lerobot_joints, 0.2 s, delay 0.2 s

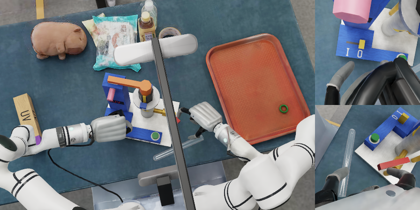R joints 22 -89 -1 -99 -79 63 -18, 288 -132 77, -4 65 -76, 95 26 18, 74, tips -1 80 140, -11 145 153, -14 79 83, -30 81 74, -49 81 77. L joints -58 -72 10 -77 131 71 28, 327 97 161, 29 -21 -93, -26 -96 13, 41, tips 6 88 128, 27 124 146, 27 71 84, 38 79 72, 51 86 60. Camera -53 46 1417, 31 -7 -95, -22 -98 0
{"right_j1.pos": 22.2, "right_j2.pos": -88.9, "right_j3.pos": -0.8, "right_j4.pos": -99.0, "right_j5.pos": -79.4, "right_j6.pos": 63.2, "right_j7.pos": -17.8, "right_grip.pos": 71, "right_thumb_x.pos": -0.8, "right_thumb_y.pos": 79.6, "right_thumb_z.pos": 139.7, "right_index_x.pos": -11.5, "right_index_y.pos": 144.6, "right_index_z.pos": 153.0, "right_middle_x.pos": -14.4, "right_middle_y.pos": 78.7, "right_middle_z.pos": 82.9, "right_ring_x.pos": -30.3, "right_ring_y.pos": 81.0, "right_ring_z.pos": 74.0, "right_little_x.pos": -49.2, "right_little_y.pos": 80.7, "right_little_z.pos": 76.8, "left_j1.pos": -58.4, "left_j2.pos": -71.8, "left_j3.pos": 9.6, "left_j4.pos": -77.0, "left_j5.pos": 131.1, "left_j6.pos": 70.6, "left_j7.pos": 28.4, "left_grip.pos": 40, "left_thumb_x.pos": 6.1, "left_thumb_y.pos": 87.8, "left_thumb_z.pos": 128.2, "left_index_x.pos": 26.6, "left_index_y.pos": 124.4, "left_index_z.pos": 146.2, "left_middle_x.pos": 27.3, "left_middle_y.pos": 71.1, "left_middle_z.pos": 84.1, "left_ring_x.pos": 37.9, "left_ring_y.pos": 79.3, "left_ring_z.pos": 71.8, "left_little_x.pos": 51.2, "left_little_y.pos": 85.8, "left_little_z.pos": 59.6}

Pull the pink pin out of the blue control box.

{"right_j1.pos": 21.4, "right_j2.pos": -90.5, "right_j3.pos": -1.2, "right_j4.pos": -100.9, "right_j5.pos": -78.6, "right_j6.pos": 63.9, "right_j7.pos": -21.3, "right_grip.pos": 69, "right_thumb_x.pos": -0.8, "right_thumb_y.pos": 79.4, "right_thumb_z.pos": 139.9, "right_index_x.pos": -11.5, "right_index_y.pos": 144.8, "right_index_z.pos": 153.0, "right_middle_x.pos": -14.4, "right_middle_y.pos": 78.6, "right_middle_z.pos": 82.9, "right_ring_x.pos": -30.3, "right_ring_y.pos": 81.0, "right_ring_z.pos": 74.0, "right_little_x.pos": -49.2, "right_little_y.pos": 80.7, "right_little_z.pos": 76.8, "left_j1.pos": -64.2, "left_j2.pos": -64.0, "left_j3.pos": 11.7, "left_j4.pos": -73.2, "left_j5.pos": 136.8, "left_j6.pos": 80.2, "left_j7.pos": 18.6, "left_grip.pos": 37, "left_thumb_x.pos": 6.1, "left_thumb_y.pos": 87.7, "left_thumb_z.pos": 128.3, "left_index_x.pos": 26.6, "left_index_y.pos": 124.6, "left_index_z.pos": 146.3, "left_middle_x.pos": 27.3, "left_middle_y.pos": 71.1, "left_middle_z.pos": 84.1, "left_ring_x.pos": 37.9, "left_ring_y.pos": 79.3, "left_ring_z.pos": 71.8, "left_little_x.pos": 51.2, "left_little_y.pos": 85.8, "left_little_z.pos": 59.6}
